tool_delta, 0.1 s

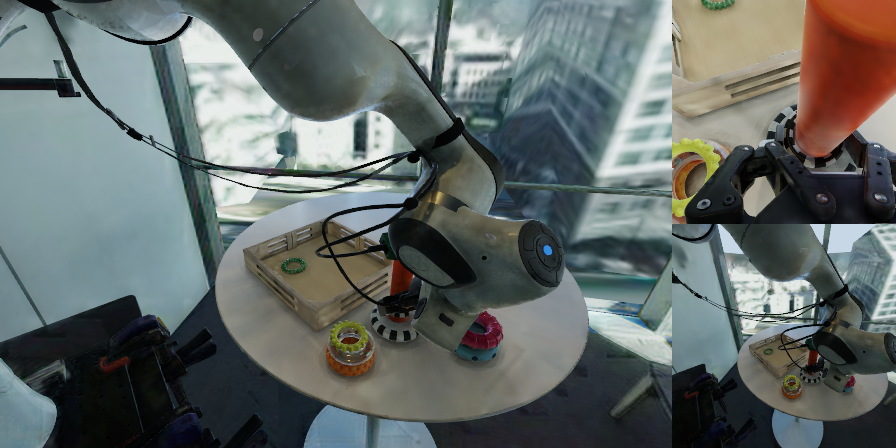R 123 433 481, -25 75 62, 94 4 35, 61. Camera 489, 0 47 88, 100 0 0

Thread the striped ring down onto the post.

R489502506497498498475
